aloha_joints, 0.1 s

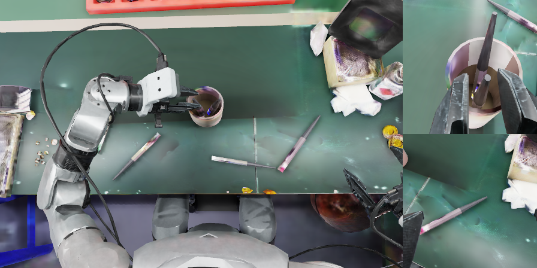R joints 28 -39 -70 -48 35 67 67, 164 -276 192, 74 32 -59, 40 -92 0, 82. L joints -42 46 -22 -7 -27 38 -65, 290 28 137, 6 -87 -49, -99 -10 6, 19. Camera 156 -9 701, 12 4 -99, -1 -100 -4
[-0.739, 0.800, -0.390, -0.115, -0.477, 0.662, -1.143, 0.23, 0.494, -0.684, -1.226, -0.834, 0.608, 1.176, 1.172, 1.00]

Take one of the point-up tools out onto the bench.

[-0.735, 0.798, -0.396, -0.110, -0.470, 0.655, -1.140, 0.24, 0.494, -0.684, -1.226, -0.834, 0.608, 1.176, 1.172, 1.00]
